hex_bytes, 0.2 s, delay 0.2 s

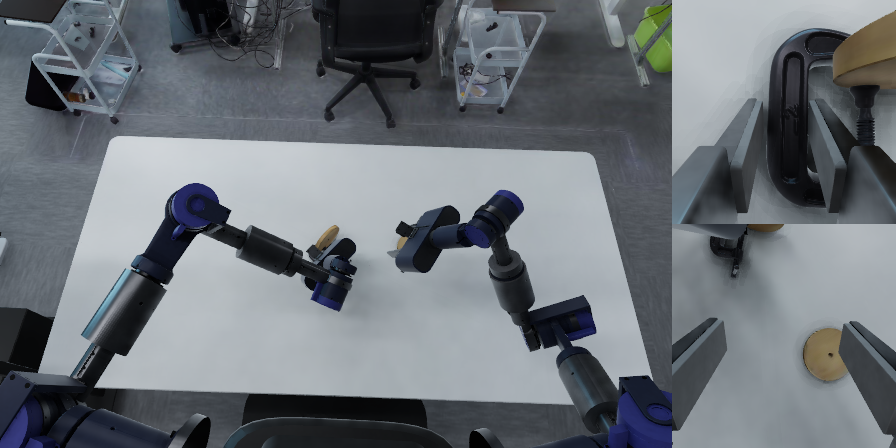R 169 1017 445, -32 89 33, 55 -11 83, 60. L -32 1216 471, -20 90 38, 69 -15 71, 23. Camera 1236, 1 90 44, 100 -1 0

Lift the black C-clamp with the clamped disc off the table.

80080080080080080054181B7FD76C81A7637F4FFF
